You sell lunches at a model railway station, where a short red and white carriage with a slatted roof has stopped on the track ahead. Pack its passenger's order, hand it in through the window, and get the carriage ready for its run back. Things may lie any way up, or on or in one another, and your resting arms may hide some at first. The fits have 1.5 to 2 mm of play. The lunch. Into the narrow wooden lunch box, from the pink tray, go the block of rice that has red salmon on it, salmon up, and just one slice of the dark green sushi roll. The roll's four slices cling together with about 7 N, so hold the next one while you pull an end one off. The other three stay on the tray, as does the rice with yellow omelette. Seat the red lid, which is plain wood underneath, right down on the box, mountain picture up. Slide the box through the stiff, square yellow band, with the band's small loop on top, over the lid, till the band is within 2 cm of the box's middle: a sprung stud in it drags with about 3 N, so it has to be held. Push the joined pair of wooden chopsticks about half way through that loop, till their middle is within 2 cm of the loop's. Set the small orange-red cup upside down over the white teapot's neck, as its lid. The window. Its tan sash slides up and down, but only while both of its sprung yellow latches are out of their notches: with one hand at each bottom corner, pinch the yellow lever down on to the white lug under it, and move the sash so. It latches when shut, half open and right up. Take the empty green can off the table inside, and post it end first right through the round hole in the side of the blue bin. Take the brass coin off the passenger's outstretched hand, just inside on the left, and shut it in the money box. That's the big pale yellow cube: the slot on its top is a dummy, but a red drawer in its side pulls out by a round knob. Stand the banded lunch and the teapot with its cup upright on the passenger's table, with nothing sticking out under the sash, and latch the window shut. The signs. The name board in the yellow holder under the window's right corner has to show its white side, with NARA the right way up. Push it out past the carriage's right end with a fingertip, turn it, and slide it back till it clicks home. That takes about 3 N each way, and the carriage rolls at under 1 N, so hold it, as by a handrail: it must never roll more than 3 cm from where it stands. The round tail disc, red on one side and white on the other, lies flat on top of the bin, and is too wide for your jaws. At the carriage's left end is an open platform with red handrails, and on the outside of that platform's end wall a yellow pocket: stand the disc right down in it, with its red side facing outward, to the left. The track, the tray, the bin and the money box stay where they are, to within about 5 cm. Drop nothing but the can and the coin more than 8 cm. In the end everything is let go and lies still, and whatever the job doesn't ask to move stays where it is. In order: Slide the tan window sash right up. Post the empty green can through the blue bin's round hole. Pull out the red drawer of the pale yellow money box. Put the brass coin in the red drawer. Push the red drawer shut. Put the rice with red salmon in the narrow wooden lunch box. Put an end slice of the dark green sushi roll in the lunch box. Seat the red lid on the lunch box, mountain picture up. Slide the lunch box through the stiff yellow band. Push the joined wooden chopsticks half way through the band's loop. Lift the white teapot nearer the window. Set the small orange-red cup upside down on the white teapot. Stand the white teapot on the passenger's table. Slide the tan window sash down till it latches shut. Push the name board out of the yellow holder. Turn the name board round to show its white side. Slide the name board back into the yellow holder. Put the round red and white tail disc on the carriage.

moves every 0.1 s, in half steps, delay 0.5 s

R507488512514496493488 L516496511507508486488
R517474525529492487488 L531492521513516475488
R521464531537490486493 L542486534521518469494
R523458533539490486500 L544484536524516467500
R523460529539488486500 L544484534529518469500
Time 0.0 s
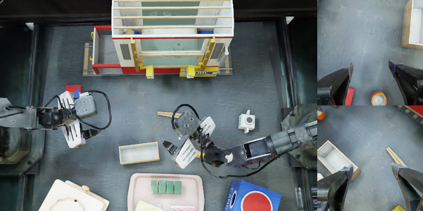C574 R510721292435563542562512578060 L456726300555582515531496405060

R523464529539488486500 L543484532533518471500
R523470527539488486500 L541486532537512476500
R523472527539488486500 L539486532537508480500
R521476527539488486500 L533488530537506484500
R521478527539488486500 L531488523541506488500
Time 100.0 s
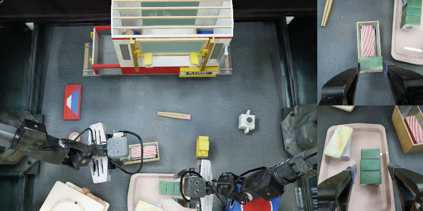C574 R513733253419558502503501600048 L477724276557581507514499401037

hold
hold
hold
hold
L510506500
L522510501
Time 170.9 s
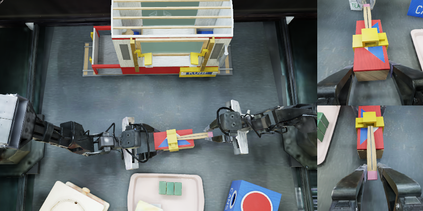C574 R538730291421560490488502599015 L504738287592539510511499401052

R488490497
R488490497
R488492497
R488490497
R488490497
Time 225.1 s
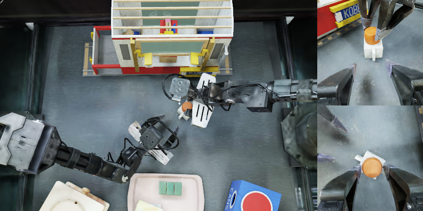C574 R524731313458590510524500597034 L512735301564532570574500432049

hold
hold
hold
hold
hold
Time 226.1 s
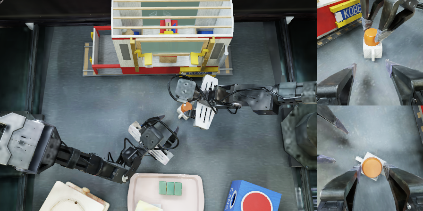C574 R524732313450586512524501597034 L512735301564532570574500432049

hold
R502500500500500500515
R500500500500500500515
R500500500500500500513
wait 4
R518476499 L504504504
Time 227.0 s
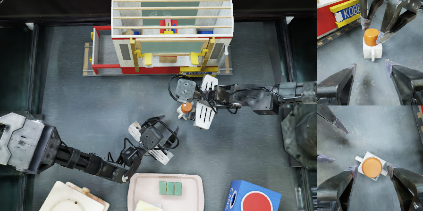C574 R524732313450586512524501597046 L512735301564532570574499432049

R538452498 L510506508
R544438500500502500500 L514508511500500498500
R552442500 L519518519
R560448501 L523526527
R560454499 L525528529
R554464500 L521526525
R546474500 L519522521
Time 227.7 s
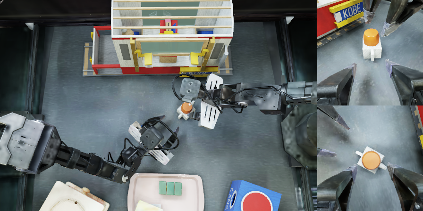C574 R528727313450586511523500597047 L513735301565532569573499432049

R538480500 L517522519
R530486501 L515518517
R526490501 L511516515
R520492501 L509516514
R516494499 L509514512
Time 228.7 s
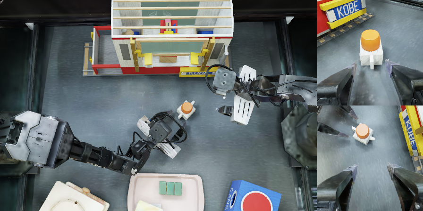C574 R546713313450586512524500597047 L518740307565532569573499432049

R496502498500500500500 L504510498500502502500
R496502496 L504506500
R496502498 L502508500
L502508502
L502508502
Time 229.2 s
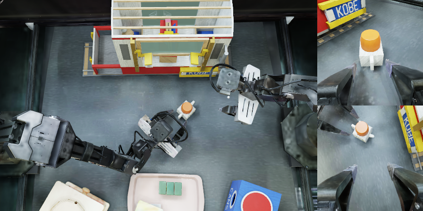C574 R548712313450586512524500597047 L519740307565532569573499431049

R498502496 L502508502
R498504496 L500508504
R500504496 L502506504
R498502498 L502506502
hold
hold
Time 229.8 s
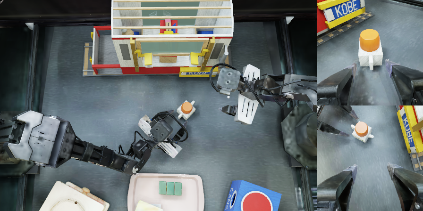C574 R547712313449585512524500597047 L519741307565532569573499431049

hold
hold
hold
L500500502500498500460
L500500500500500500460
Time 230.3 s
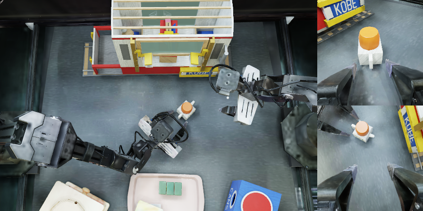C574 R547712313450586512524500597047 L519742307565532568572500431049

L500498502500500500465
L498500502500500500485
L498500502500500500496
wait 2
R522490501 L500470506500494500496
R544480502 L502440510500488500496
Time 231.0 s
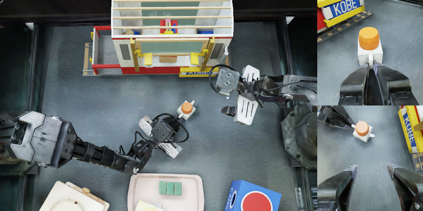C574 R547712313450586512524500597047 L520742307565532569572499431006

R546484502 L504438506498490498496
R556486507 L512432511498480494496
R566484507 L513436519498470494496
R552490504 L513432525498462492496
R528500503 L513432525498458492496
R512508501 L513440527498456496496
R508510502 L511450527498458498496
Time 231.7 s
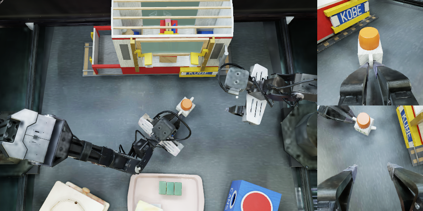C574 R552709312449585512523501597047 L519736309561533572576502435006

R508508502 L507468520498472498496
R508508502 L505472516500474498496
R508508500 L507472516500474498496
R504502502 L507470514500476498496
L507476512500482496496
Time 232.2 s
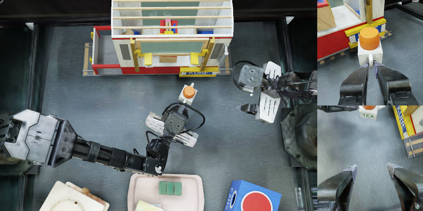C574 R559706313449585512524501597047 L522725313541532585590501456006

L508478510500486498496
L508480508500488498496
L506482508500488498496
L506480508500486498496
L508480508500486498496
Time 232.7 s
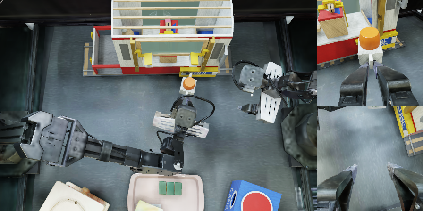C574 R560707313450586512524501597047 L523719318521532593598501478006

L506478508500488498496
L504484506500494498496
L506488502
L506492500
L506492498
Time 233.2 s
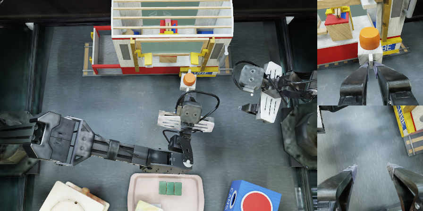C574 R560707313450586512524501597047 L523716319512532594599501487006

L506490498
L504492500
L504492498
L502494500
L502496500
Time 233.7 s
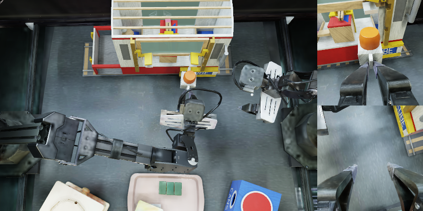C574 R560707313450586512524501597047 L524715321507531595600501492006

L500496500
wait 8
L497498522498502496496
L496496544496504492496
L495494562498502492496
L493492574498500496496
L495492572
L495492568
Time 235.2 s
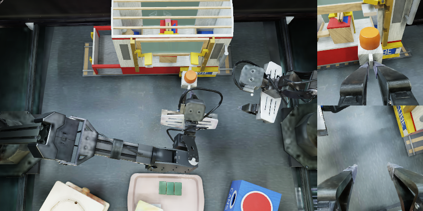C574 R560707313450586512524501597047 L524714321508531595600500492006

L496492542
L498492536
L501492532
L501492532
L497500530
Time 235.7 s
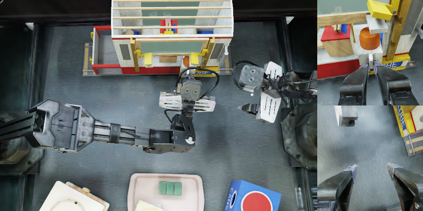C574 R560707313450586512524501597047 L524715334510533594600497491006

L497504524500500502496
L499508514
L500510508
L500514506
L498520504
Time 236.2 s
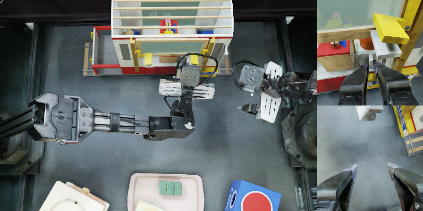C574 R560707313450586512524501597047 L524715343510533594599497490006

L498520500
L498518500
L498514500498498502496
L498512500
L500512500
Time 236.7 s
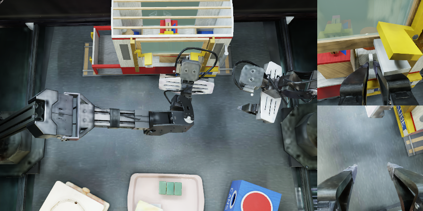C574 R560707313450586512524501597047 L524715346511533594599497490006

L500510502
L500512500
L498510500
L500510500
L500508500
L500504500
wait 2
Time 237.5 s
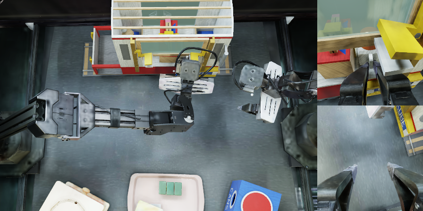C574 R560707313450586512524501597047 L524715346510533594599497490006

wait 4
L498504500
hold
hold
L500500498500500500514
L500504498500500500513
L498502500500500500509
hold
hold
hold
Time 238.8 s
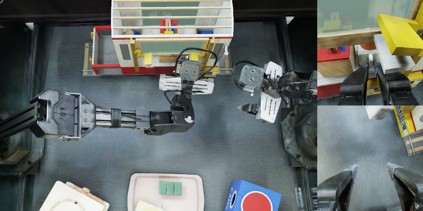C574 R560707313450586512524501597047 L524716346510533594600497491006

R492496504510496500500 L501500468
R488494507520494499500 L501498440
R484492507526492499500 L502496414
R484492503520492501500 L505494428
R480488509528490501500 L497486430504506506500
R477486513536490500500 L487480431507506512500
R471484511542486498500 L479470441515512521500
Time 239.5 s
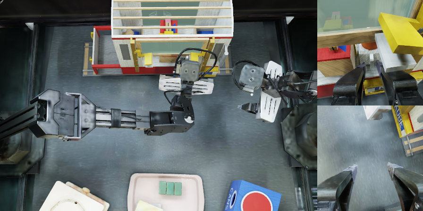C574 R560707314450585515524497597047 L523717345509533594600497492017

R469482513546486498500 L476458451519520527500
R469480517548486500500 L474450465521522531500
R469478517548486500500 L469450477523520531500
R471480519548486498500 L467454478523520531500
R473484517548486496500 L469456479523522531500
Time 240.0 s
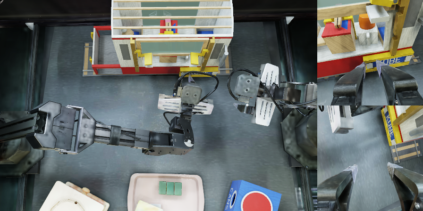C574 R556706316449581529519477596047 L522717330509531595599505489017

R473486517548486496500 L467458482523522533500
R475484517548488498500 L469460485521522533500
R475486515548488498500 L468464491521520533500
R477484515548488498500 L468466491521520531500
R475484515546486498500 L468468491523522531500
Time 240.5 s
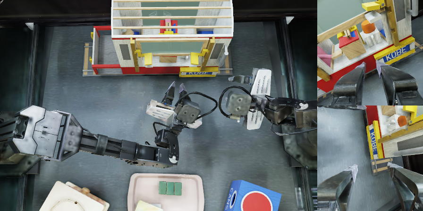C574 R551702319446569548511449585047 L516711325517521596593530478017

R475484517548488498500 L468468491523522533500
R475482515548488498500 L468470491521522533500
R475482513548488498500 L468472491521522533500
R473480513548488500500 L468474493521522533500
R475482513546488500500 L468474491521522533500
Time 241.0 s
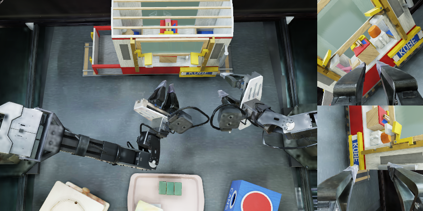C574 R544698323442549565502421561047 L508705323528511595574561471017

R475480513548488500500 L466478494521522533500
R477480515548488500500 L466480498521522533500
R487484513532492501500 L466482502521522533500
R498490508516496503500 L466484508521520533500
R504494504 L465488514519518533500
